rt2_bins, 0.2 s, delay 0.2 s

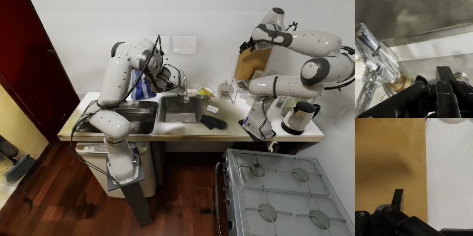R 353 -536 413, 50 -1 -86, 1 100 -1, 89. L 533 3 108, 31 -52 -80, 70 69 -18, 2. Camera -657 363 908, 69 -25 -68, -34 -94 0

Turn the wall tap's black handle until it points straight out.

0 128 128 128 128 128 128 0 128 128 128 128 128 128 251
